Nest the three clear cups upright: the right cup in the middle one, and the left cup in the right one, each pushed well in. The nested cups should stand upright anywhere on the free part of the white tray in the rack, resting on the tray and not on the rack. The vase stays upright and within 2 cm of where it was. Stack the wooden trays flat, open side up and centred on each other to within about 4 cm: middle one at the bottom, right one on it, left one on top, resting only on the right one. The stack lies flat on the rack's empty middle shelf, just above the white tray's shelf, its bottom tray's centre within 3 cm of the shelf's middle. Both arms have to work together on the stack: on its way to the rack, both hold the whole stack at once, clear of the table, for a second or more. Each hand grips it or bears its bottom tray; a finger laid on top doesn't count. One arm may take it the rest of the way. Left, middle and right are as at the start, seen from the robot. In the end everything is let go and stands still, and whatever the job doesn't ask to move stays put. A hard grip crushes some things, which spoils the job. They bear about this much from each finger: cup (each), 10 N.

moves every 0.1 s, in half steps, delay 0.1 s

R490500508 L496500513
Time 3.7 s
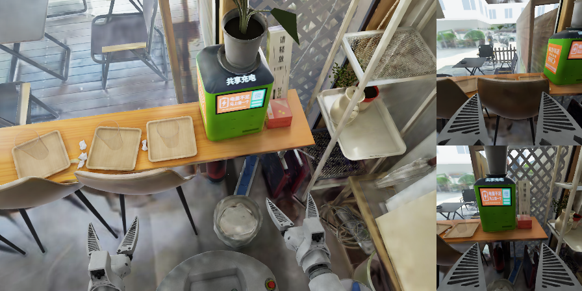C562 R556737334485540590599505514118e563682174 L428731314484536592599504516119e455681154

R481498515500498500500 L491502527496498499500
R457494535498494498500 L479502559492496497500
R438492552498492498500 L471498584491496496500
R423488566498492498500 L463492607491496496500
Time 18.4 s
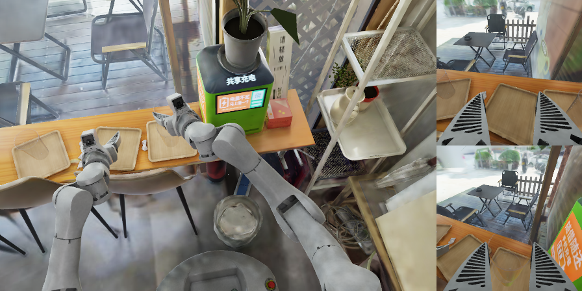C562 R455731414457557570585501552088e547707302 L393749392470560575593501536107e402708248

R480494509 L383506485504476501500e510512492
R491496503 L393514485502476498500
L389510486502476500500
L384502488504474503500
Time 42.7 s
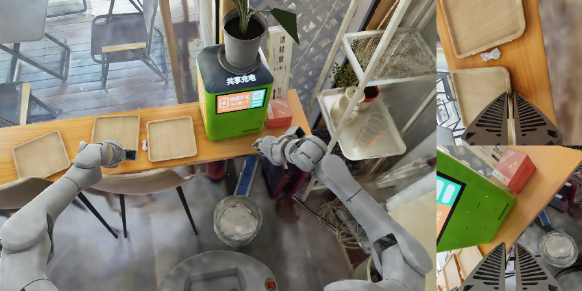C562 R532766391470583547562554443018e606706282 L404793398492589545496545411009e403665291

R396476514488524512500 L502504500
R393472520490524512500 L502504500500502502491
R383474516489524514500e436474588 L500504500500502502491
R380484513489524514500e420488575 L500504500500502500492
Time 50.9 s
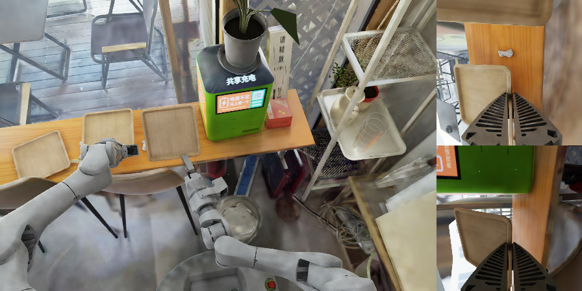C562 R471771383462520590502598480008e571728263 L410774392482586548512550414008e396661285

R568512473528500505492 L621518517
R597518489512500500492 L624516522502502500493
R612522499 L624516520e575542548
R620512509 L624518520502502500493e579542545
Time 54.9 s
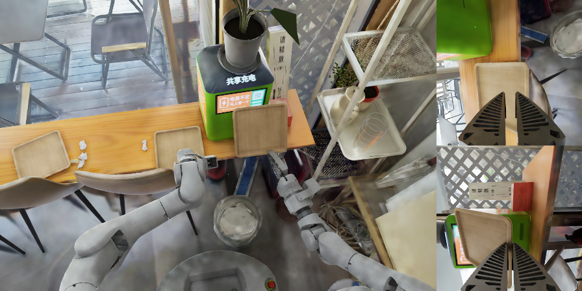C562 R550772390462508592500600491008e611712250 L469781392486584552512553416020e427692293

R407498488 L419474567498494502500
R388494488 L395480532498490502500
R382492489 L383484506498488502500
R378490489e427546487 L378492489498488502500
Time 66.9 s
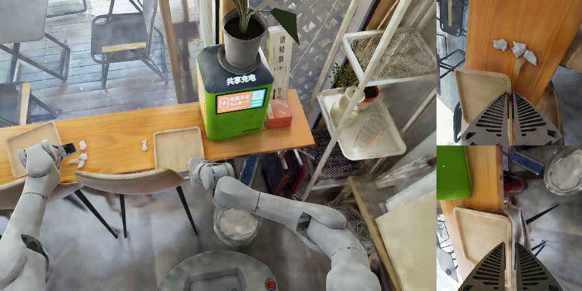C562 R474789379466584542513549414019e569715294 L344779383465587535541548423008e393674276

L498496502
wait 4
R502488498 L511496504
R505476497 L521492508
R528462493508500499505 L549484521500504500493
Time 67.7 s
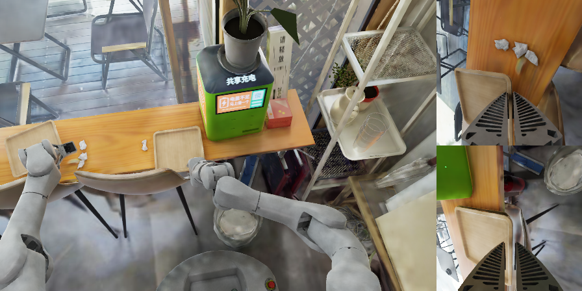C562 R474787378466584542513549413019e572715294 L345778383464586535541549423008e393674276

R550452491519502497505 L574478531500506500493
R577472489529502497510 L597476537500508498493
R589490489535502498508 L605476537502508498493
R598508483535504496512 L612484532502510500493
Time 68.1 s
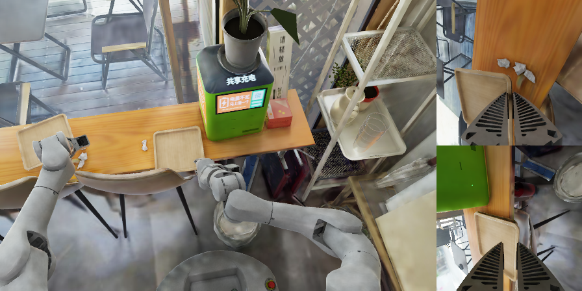C562 R486778378467574559512565425029e583716287 L361773389466586537538549422008e395674278

R595512480535504496509 L616494524500512500493
R581518476535504498514 L619502519500512498493
R570522472533504500511e541518385 L619506515500512498493
R556526471533506500516e518522385 L618512511500512500493
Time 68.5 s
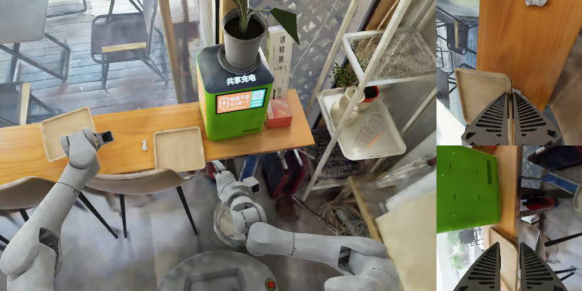C562 R503777378470555578510583445045e596719269 L383771394468586540532550420008e398676281

R548542460533506500512 L620514509498510500493
R537536464530506501517 L622514509498510498493
R532530469528506501513 L622508513500512498493
R520522477520504502507 L620506511500512500493
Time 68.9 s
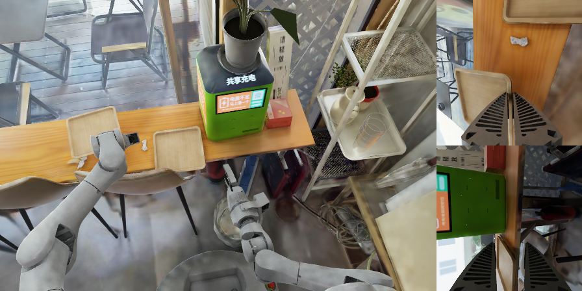C562 R512782373474534590507594466066e597722252 L405774396471586542527549417008e405679286

R511518482510502502500 L620506509500510500493
R506510491 L622502509500510498493
R501508494 L623502507500510498493
R498504498 L623502507502510498493
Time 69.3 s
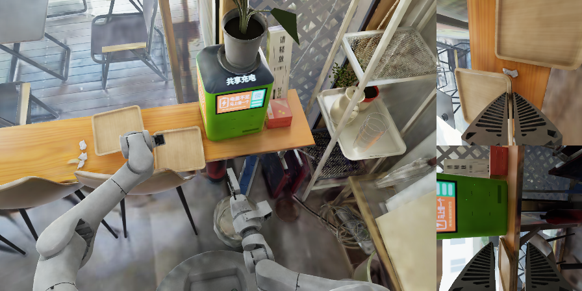C562 R513783371475530592507595471066e595723247 L428774397474586544521549416008e414681292

R498504498 L623504505500510498493
L621504505500508500493e567492536
L621502507500508500493e571490537
L621498505500508498493
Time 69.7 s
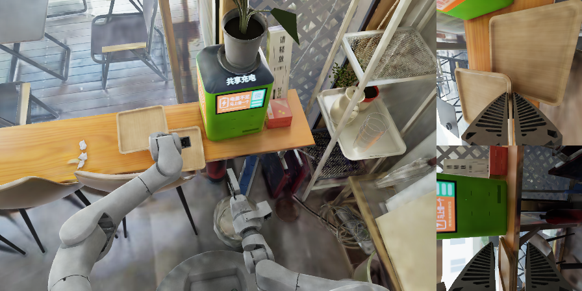C562 R513784371475530592506595471066e595723247 L450775398476586546517550415008e426682298

L622502499500510498493
L609504481500508500493
L595500466
L565500467
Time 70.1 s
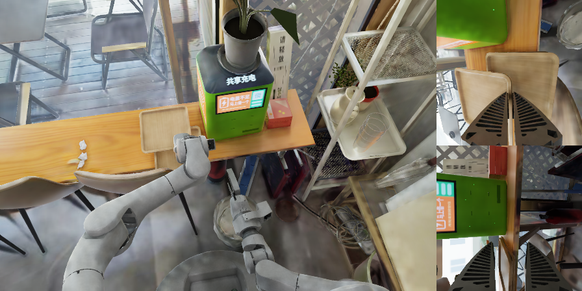C562 R513784371474530592506595471066e595723247 L470776395477586546513550414008e437682301

L543498477
L520500489
L511500494
L505500497
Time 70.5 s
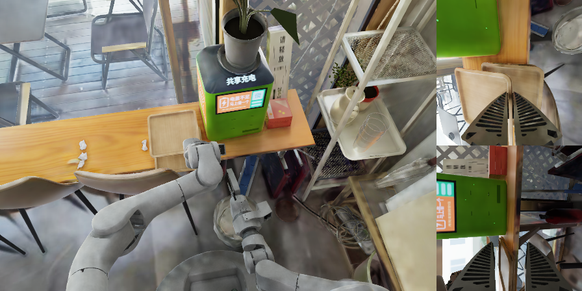C562 R513784371474530592506595471066e595723247 L475775392478586547513550414008e440682302

L502502498
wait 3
L504506489
L507510481
L511520459
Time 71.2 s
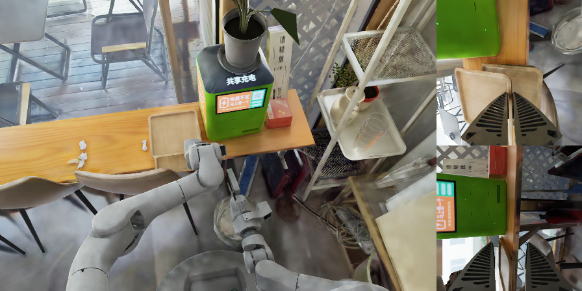C562 R513784371474530592506595471066e595723247 L476776391478585547513550415008e440684301

L514528446
L517532438
L518538434
L513542449
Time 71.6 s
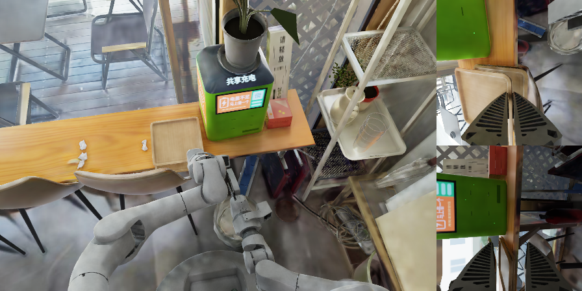C562 R513784371474530592506595471066e595723247 L479780381478585548512552415008e440690298

L508540469
L502526490
L503520494
L505516495
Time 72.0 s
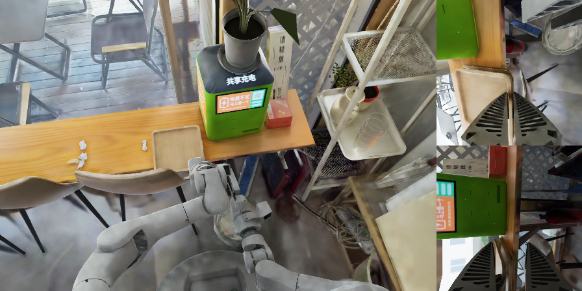C562 R513784371474530592506595471066e595723247 L479785378477585548513551415008e441695294

L505514493
L505512493496498497514
L505510493498498498506
L507504493498500498512
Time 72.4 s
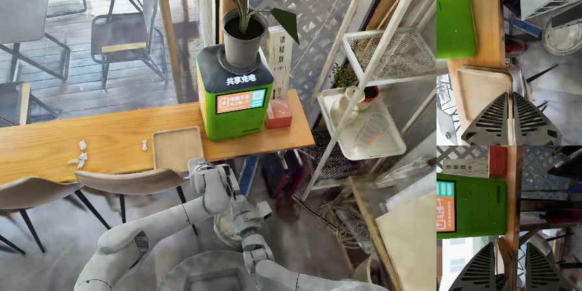C562 R513784371474530592506595471066e595723247 L479786378477585548513551415016e441696294

L506502491496500499506
L503502492
L500502498
L503504496
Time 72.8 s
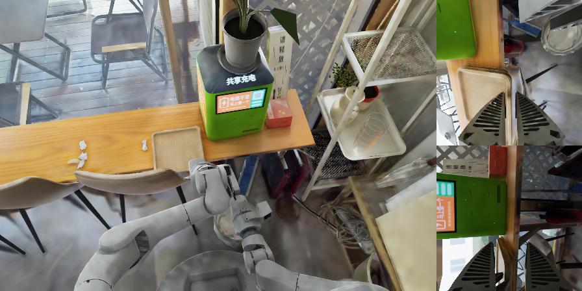C562 R513784371474530592506595471066e595723247 L479786378477585547513550415021e441696294

L503504496
L503504496
L503504496
L503502496
hold
R490500500 L503488496501502494500
R480500500 L503476494501504492500
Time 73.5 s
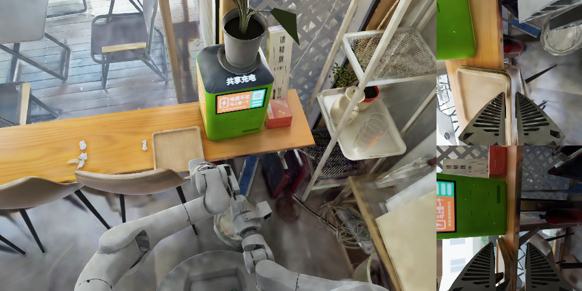C562 R513784371474530592506595470066e593724247 L481785377479586547514550414021e439696293

R457500503498504498500 L493452503508510487500
R442498506498506498500 L491428517517514485500
R430492508498508500500 L478426531524516488500
R430492508498508500500 L473432540530516493500
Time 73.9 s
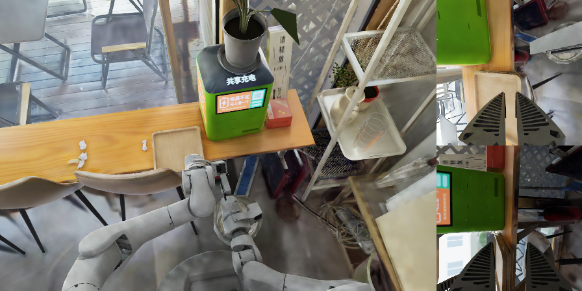C562 R503786370478533592506594468066e583727248 L480771382492581558512558420021e426696288

R427492509498508500500e409518496 L470432519531518495512
R425494509498506500500e404514489 L470430495531518495512
R427504501498504500500 L469424470531516495523
R428504504498504500500 L470422452531516495518e418520380
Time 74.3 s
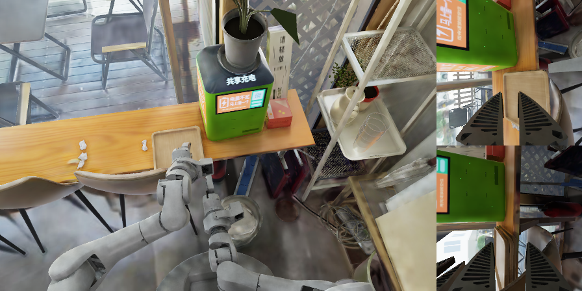C562 R489786371482535592506594466066e567730249 L475753385503564577506576436040e409699273

R448496509 L465422445531516495529e416508365
R464492510 L462430438531518495521
R483494505e476498486 L440450439525516496511
R493494503e485498481 L419468439521514498500
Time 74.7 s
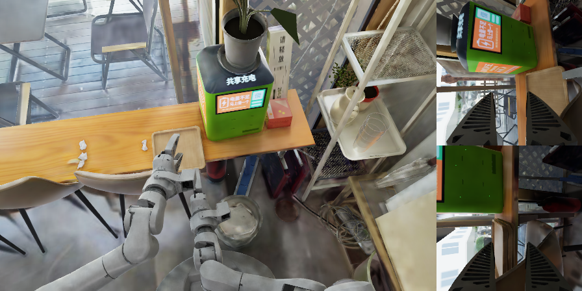C562 R481786373484534593505594466066e558730249 L466733377515543589506590456067e393693250

R495504495 L415490442516512501500
R496502497 L419508443510510502500
L443520455504508503500
L466530464497506504500e494460452
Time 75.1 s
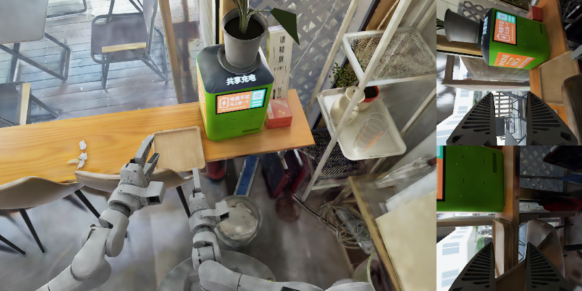C562 R481786373483535592505594466066e556729247 L450727370521531593505594467067e381675230

L485522479e502500464
Re498500489 L502534480
Re498500489 L505512493
R499504494 L503504496
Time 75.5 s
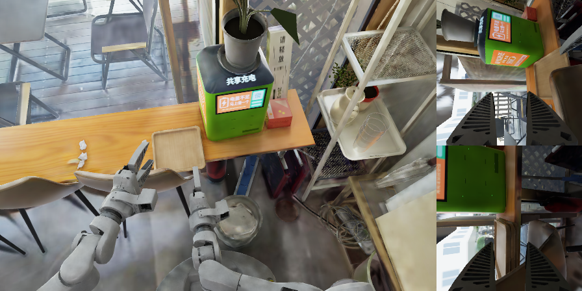C562 R481786373483535592505594466066e556729247 L447729368521533592504594466067e381671226

L502502498
hold
hold
hold
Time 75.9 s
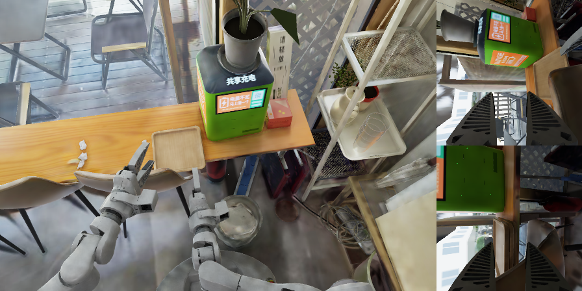C562 R481786372483535592505594466066e556729246 L448729368522533592504594466067e381671226

hold
hold
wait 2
R496504509
R495506519
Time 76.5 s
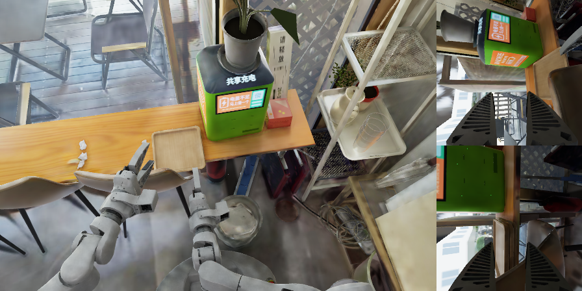C562 R481787373483535592506594466066e555729247 L448729368522533592504594466067e381671226

R489510539
R485516552
R484516556
R484514554
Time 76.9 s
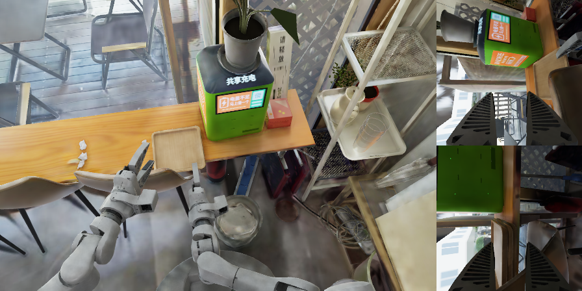C562 R479790381484535592506594466066e550729251 L448729368522533592504594466067e381671226

R486510542e464490520
R489504530e471492513
R489500514500500502485
R494498511500500500485
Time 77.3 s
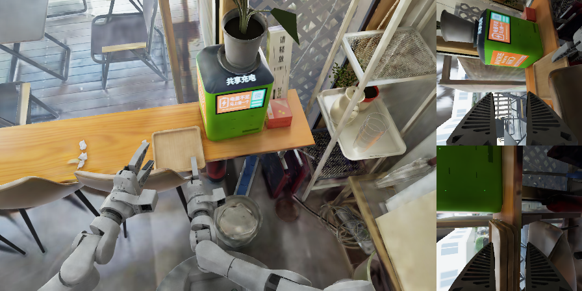C562 R478792388484535592505594465059e545727255 L448729368522533592504594466067e381671226

R497500508500500500483
R497500504500500502492
R497498504500500502479
R497498504500500500484
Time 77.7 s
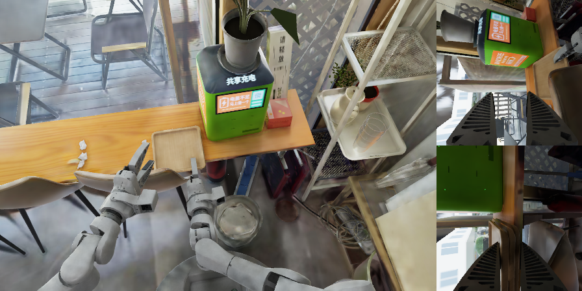C562 R478792389483535592505594466038e545727255 L448729368522533592504594466067e381671226

R500498502500500500462
R500498500500500500462
R498490500500500500462
R498482500
